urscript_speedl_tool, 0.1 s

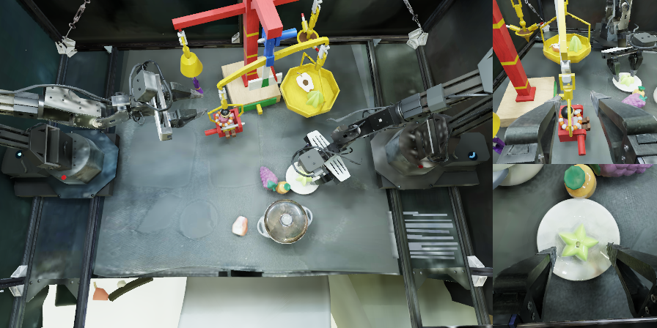R 172 804 218, -42 87 -26, -51 0 86, 57. L -112 610 336, 93 25 26, 27 0 -96, 32. Camera 828, 0 96 29, 100 0 0

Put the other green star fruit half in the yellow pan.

speedl(in_tool([-0.003, -0.001, 0.018, 0.00, 0.00, 0.00]), a=5) # right
rq_move(22) # right
speedl(in_tool([0.000, 0.000, 0.000, 0.00, 0.00, 0.00]), a=5) # left
rq_move(126) # left
